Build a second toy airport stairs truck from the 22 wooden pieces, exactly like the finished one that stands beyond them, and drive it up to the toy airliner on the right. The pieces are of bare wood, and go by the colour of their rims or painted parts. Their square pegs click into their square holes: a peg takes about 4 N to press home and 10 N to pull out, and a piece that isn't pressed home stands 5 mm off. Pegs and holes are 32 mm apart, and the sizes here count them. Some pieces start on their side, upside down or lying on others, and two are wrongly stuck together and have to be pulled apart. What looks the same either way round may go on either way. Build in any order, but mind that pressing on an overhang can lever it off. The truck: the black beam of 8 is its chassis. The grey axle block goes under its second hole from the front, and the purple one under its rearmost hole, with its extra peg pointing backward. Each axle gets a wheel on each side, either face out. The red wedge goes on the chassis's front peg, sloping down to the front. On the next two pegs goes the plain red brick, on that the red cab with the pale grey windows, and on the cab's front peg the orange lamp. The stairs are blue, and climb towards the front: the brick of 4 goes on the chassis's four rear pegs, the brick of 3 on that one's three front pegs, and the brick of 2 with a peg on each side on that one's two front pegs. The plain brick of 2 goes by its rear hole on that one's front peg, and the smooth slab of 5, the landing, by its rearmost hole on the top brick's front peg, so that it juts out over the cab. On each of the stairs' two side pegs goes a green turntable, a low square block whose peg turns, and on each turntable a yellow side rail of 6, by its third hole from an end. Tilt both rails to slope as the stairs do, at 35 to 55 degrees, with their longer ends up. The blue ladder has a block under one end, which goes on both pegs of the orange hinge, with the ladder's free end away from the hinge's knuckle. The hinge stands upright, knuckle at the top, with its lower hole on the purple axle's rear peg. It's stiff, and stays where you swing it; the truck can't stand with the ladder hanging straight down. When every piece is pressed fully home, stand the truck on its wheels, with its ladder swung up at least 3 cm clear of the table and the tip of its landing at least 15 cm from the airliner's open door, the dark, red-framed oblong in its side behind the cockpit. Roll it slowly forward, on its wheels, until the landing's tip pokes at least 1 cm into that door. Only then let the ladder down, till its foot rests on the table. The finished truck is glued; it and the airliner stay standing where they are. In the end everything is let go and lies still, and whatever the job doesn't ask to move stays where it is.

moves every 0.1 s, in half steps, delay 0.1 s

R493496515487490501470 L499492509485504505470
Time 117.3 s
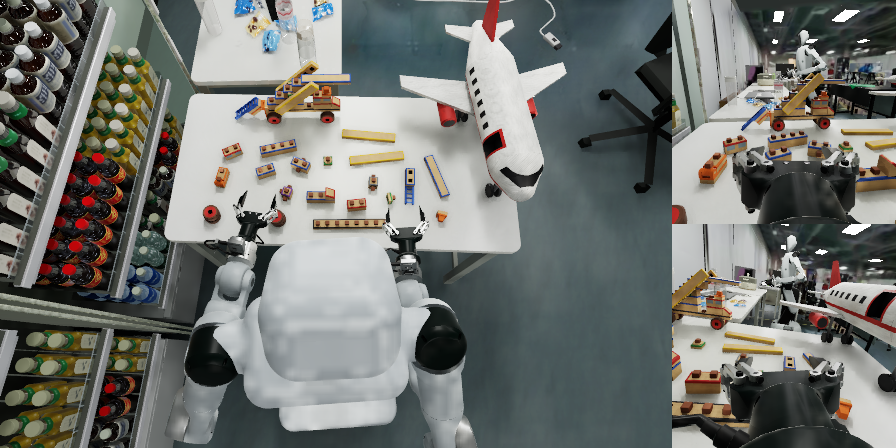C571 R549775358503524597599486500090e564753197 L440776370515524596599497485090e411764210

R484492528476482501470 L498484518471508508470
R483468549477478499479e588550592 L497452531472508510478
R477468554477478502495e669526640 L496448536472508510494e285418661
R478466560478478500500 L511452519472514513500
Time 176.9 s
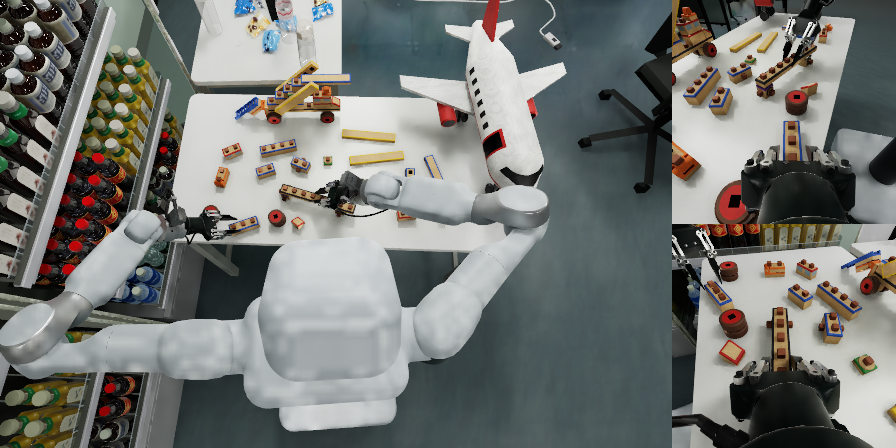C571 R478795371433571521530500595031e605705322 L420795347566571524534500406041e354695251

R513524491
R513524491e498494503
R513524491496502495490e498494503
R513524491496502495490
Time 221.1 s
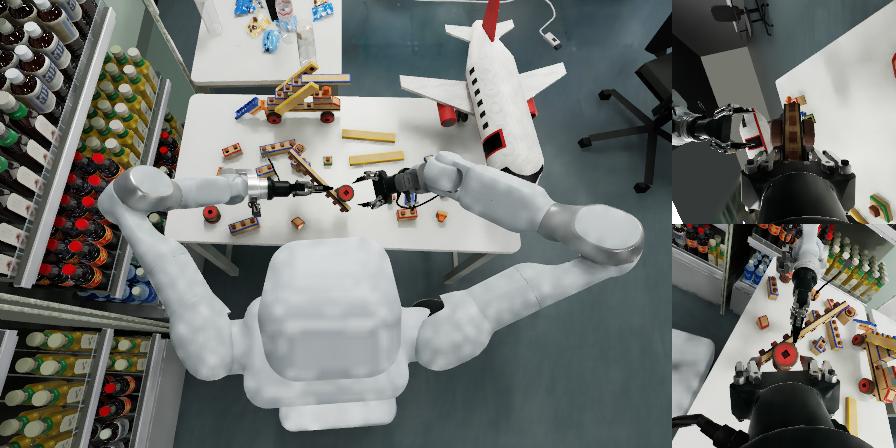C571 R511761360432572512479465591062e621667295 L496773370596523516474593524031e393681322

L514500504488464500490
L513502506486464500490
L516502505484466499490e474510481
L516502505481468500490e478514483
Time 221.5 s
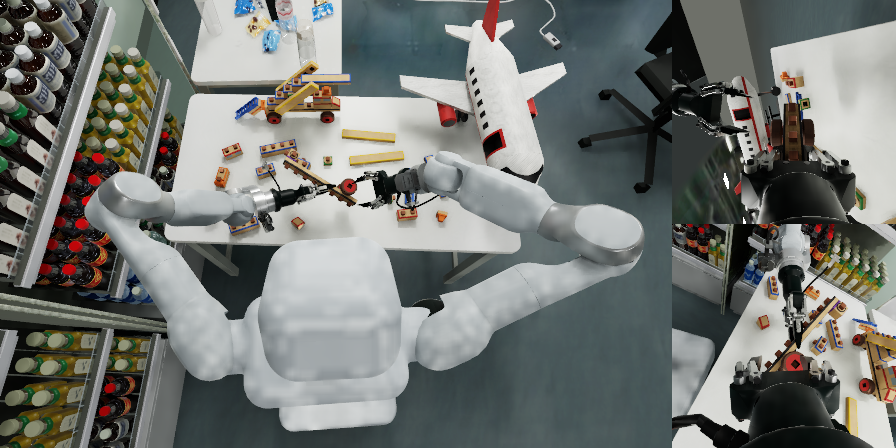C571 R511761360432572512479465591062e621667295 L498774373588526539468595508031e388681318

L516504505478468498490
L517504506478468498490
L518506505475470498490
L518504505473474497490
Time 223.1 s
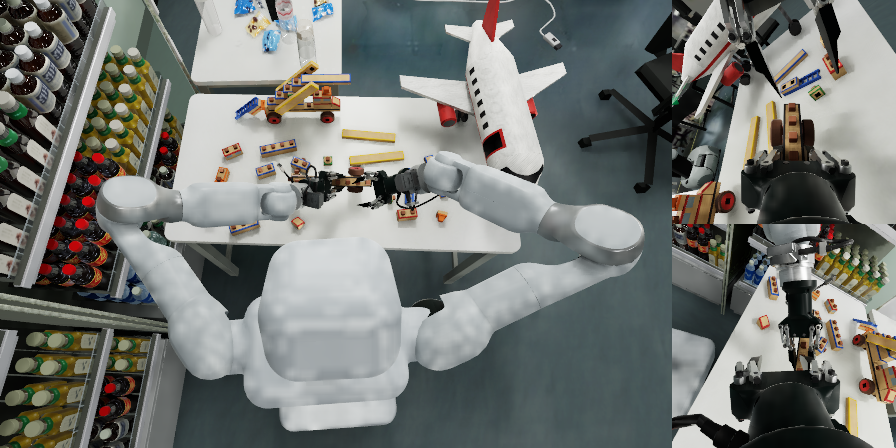C571 R511761360432572512479465591062e621667295 L507782381560567544498556417031e388686320

L511508516464492489490
L513508518465492487490
L510510518466494486490e506530506
L508512517465496485490e506534506
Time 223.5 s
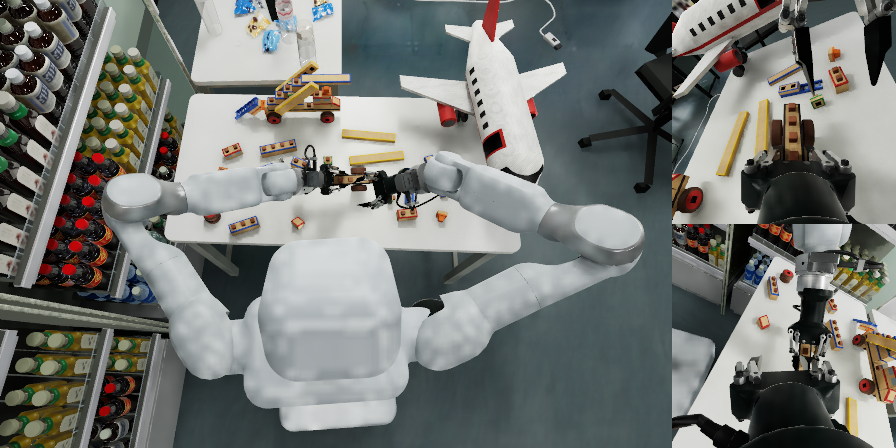C571 R511761360432572512479465591062e621667295 L509783382563571531505535407031e390688321

L505514515463496483490
L503514514465498485490
L502518511476498489490
L500518512489498495490
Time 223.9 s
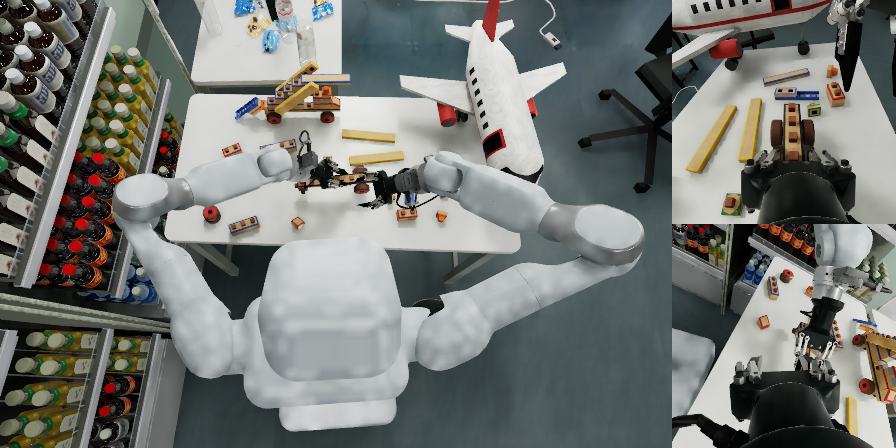C571 R511761360432572512479465591062e621667295 L510787384571569513510509401031e392694323

L502516501492500495490
L503514499492500495490
L500516500492500495490
L503514499493502496490
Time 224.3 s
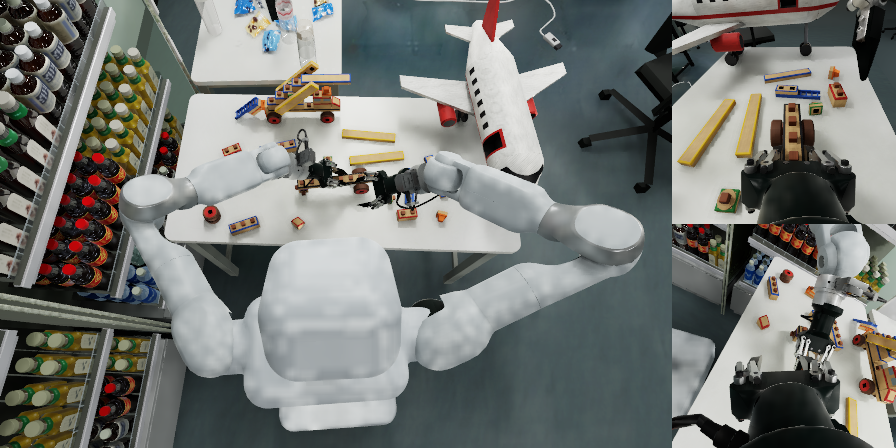C571 R511761360432572512479465591062e621667295 L510790384573568509510503401031e393697324

L502508501
hold
hold
hold
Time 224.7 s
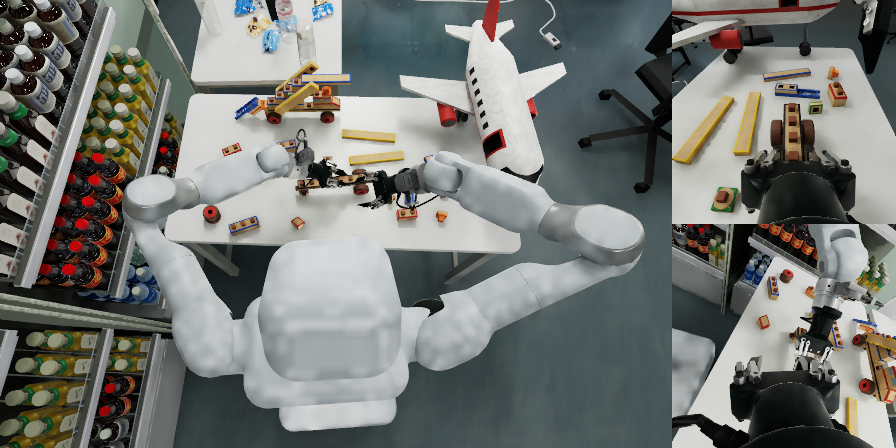C571 R511761360432572512479465591062e621667295 L510791384574567508510501400031e394698324

hold
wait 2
L500504500498500499490
L500508500
L500510500
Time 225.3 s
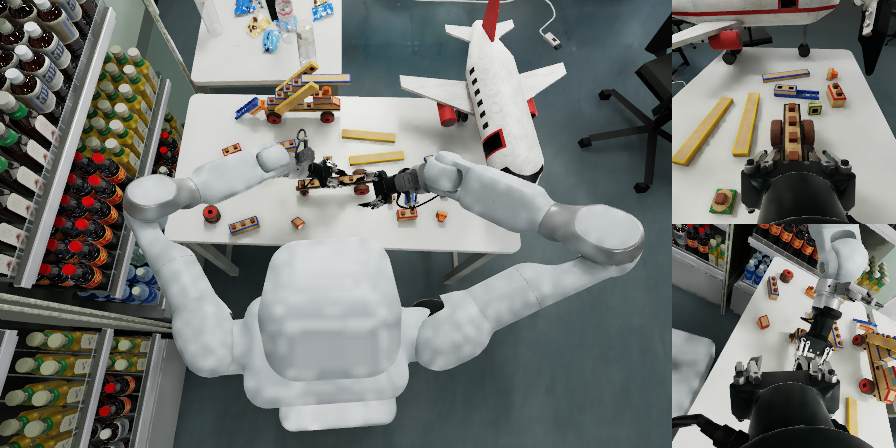C571 R511761360432572512479465591062e621667295 L510791384574567507509500400031e394698324

L500510500
L500514500
L497518501
L497516501
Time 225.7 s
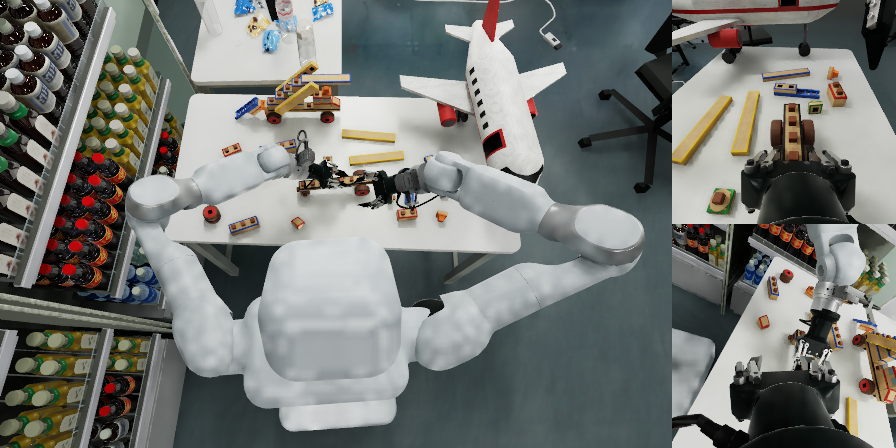C571 R511761360432572512479465591062e621667295 L511794384574567507509500400031e395700325

L497514501
L497508501
L498506499
L498504499
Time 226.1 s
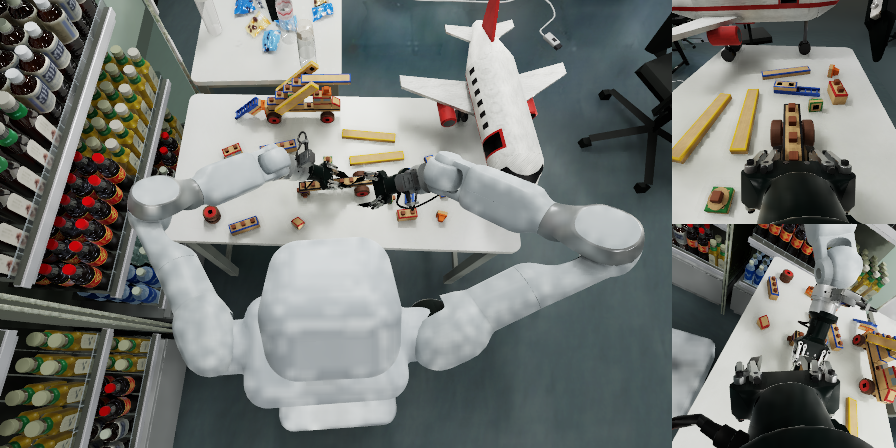C571 R511761360432572512479465591062e621667295 L511795384574567507510500400031e395700325

L497504501
L497504501
L498504499
L498504499
L497504498
L498504499
L498502499
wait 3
L498502499497500501514
L498502499497500501511
L498502499500500500510
L503496502
L502496501
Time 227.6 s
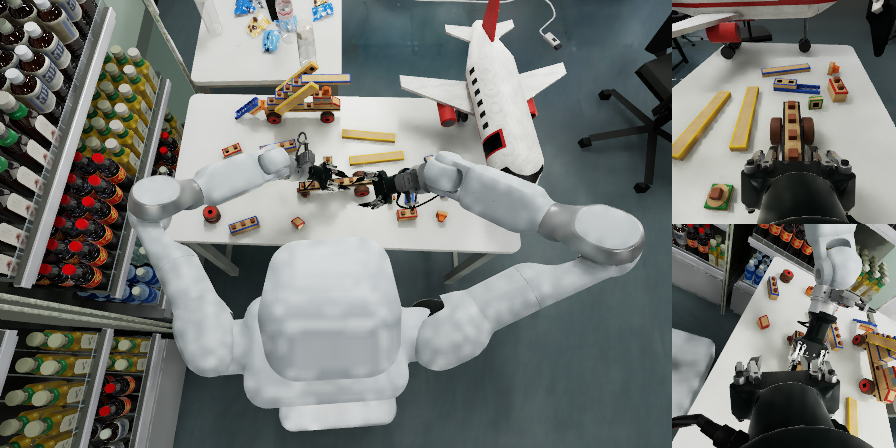C571 R511761360432572512479465591062e621667295 L510796384574567507509500400041e395700324

L502496501
L502496501
L490488501
L481480500
L465466499
L454456494
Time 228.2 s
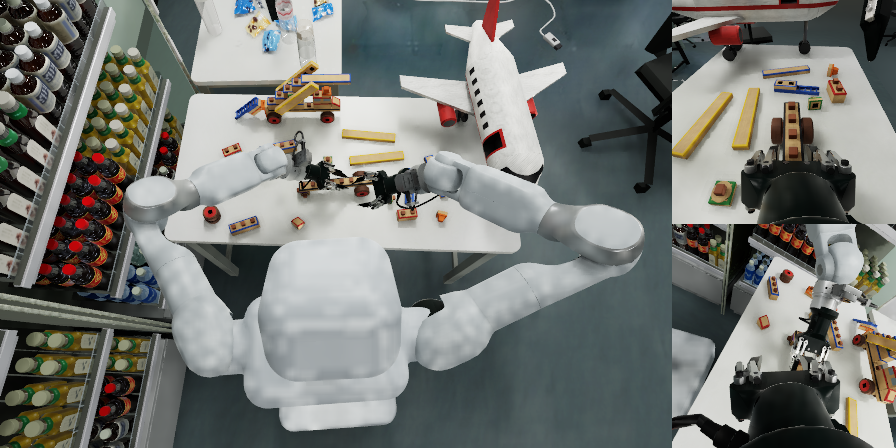C571 R511761360432572512479465591062e621667295 L507792384574567507509500400041e392699323

R524508515494504491518 L468470498
R550518530488510485518 L488490500
R544512535493510488512 L500502496
R545512534494510491500
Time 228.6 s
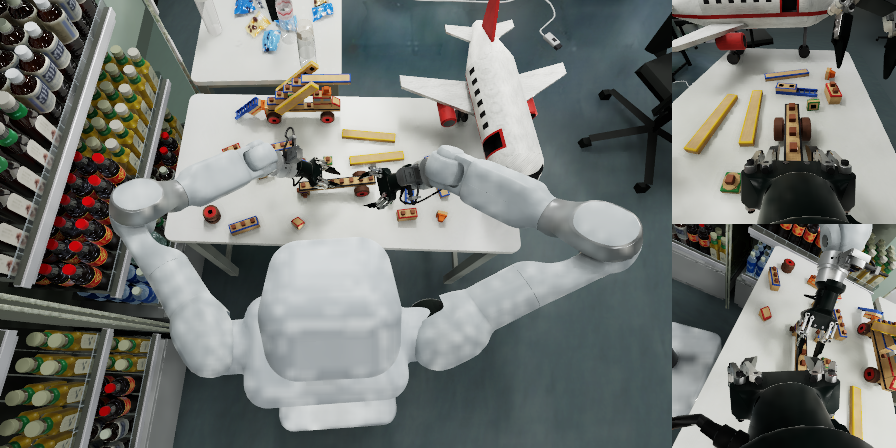C571 R516763363437577511480471594078e620665296 L502788384574566507510500400041e388696320

R554516535490510489500
R561518542491510487500
R561520542491510487500e497506512
R564522541490512486500e496510514
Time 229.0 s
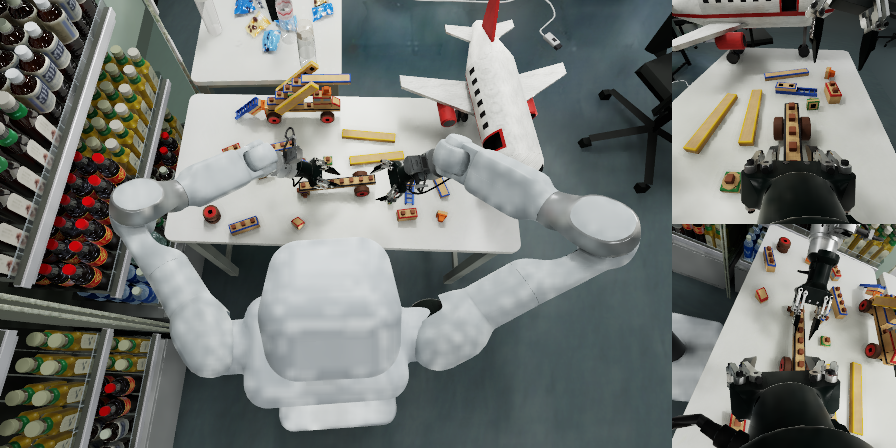C571 R528767369445583508483480596079e618664299 L502788384574567507510500400041e388696320

R558518542491512487500
R558518542493512488500
R561520542491512487500
R561522539491512487500
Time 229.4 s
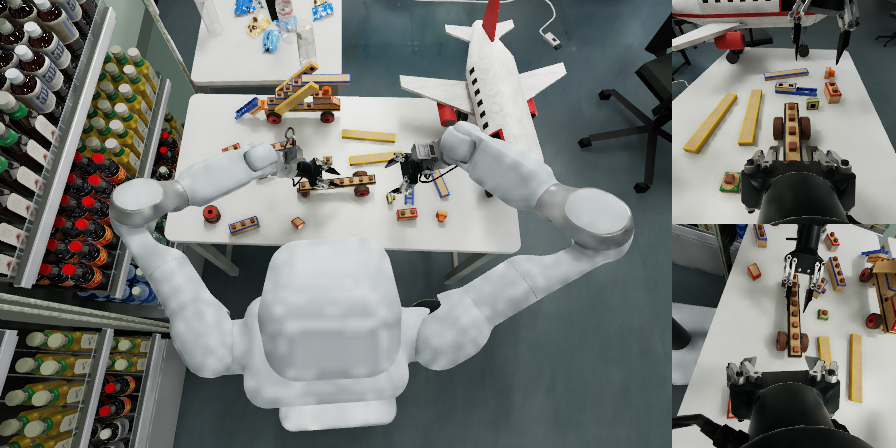C571 R538770376452588507488486598079e617664302 L502788384574567507510500400041e389696320

R560522541491512487500
R563524538491512487500
R561522539493512486500e490512522
R561526539493512486500e489516524
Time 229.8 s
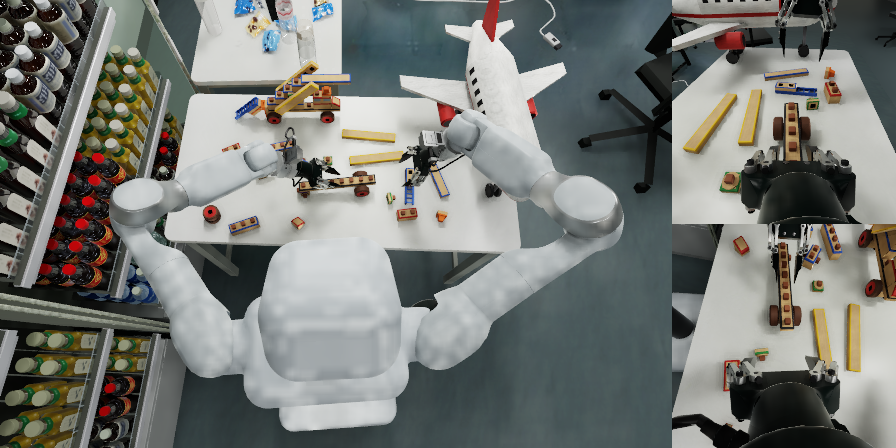C571 R550775383461592504495493600079e613664307 L502788384574567507510500400041e389696321

R553524539495512490500
R549522534495512490500
R537516524497508491500
R521522516497506493500
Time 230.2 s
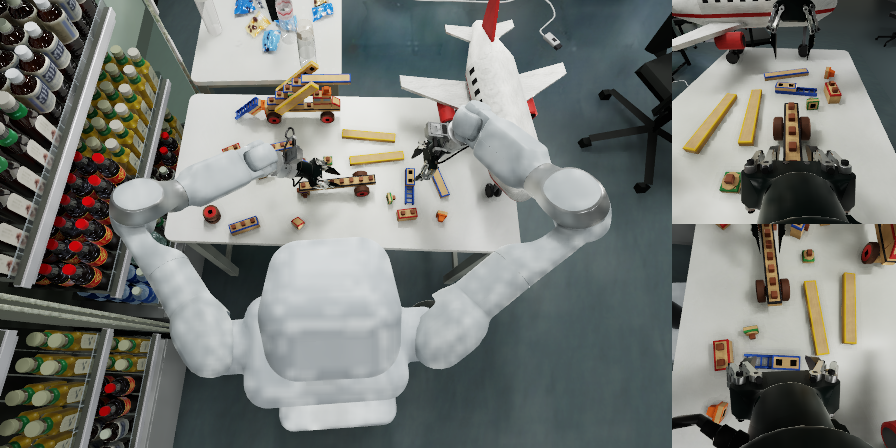C571 R559779389469595503501497600079e610666311 L502788384574567507510500400041e389696321

R514528511498504496500
R511528509498504496500
R509522508
R506516506499504497500
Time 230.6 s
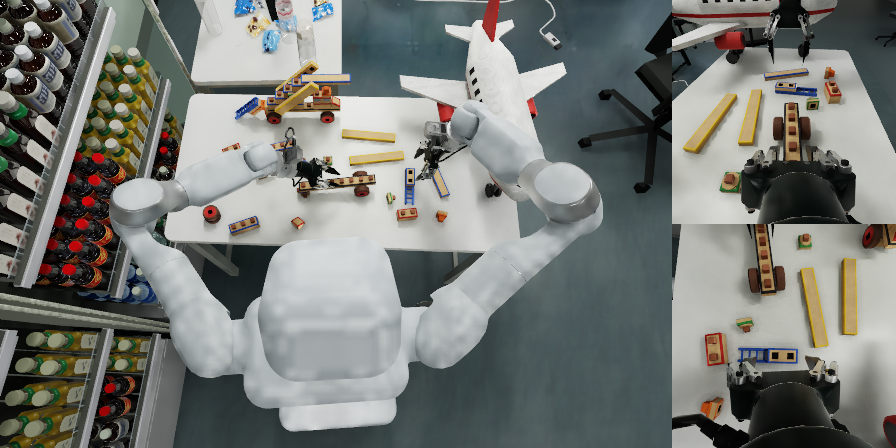C571 R562784391472596502503499600079e608667315 L502788384574567507510500400041e389696321

R506516506
R506514506498504496500
R506516506
R506514506
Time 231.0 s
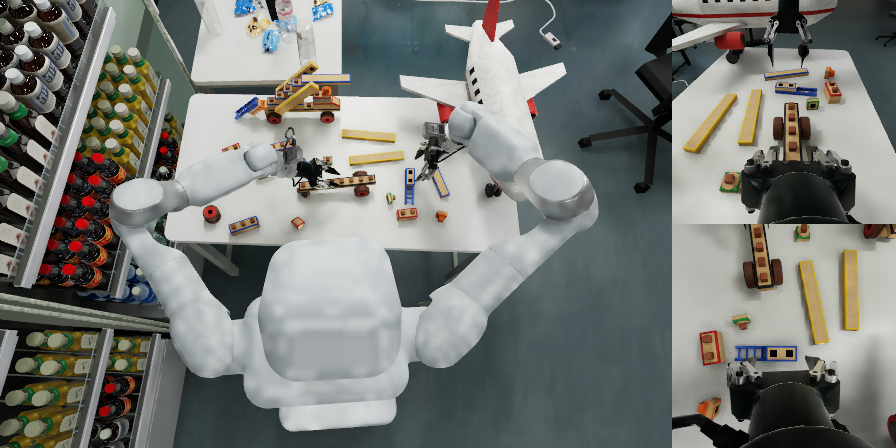C571 R562787392474597502505500600079e607668316 L502788384574567507510500400041e389696321

R505508503
R502502504
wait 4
R493520503
R487536501
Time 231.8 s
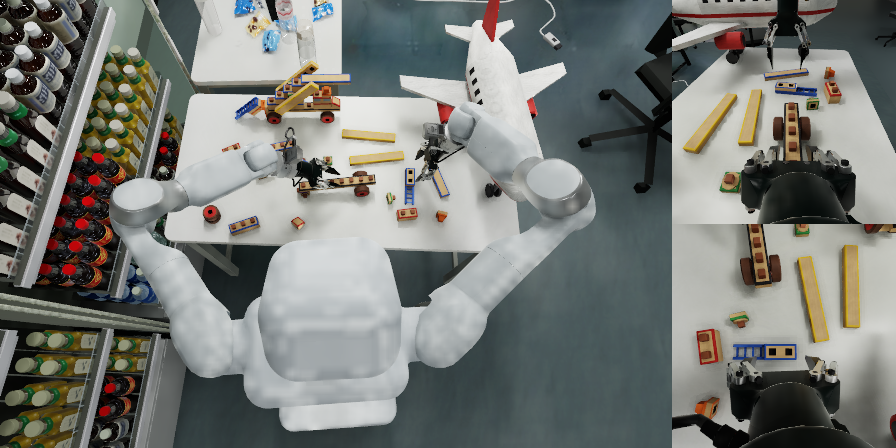C571 R563789393474597502506499600079e606669318 L502788384574567507510500400041e389696321

R491530496
R494524498
R493524503
R493526500
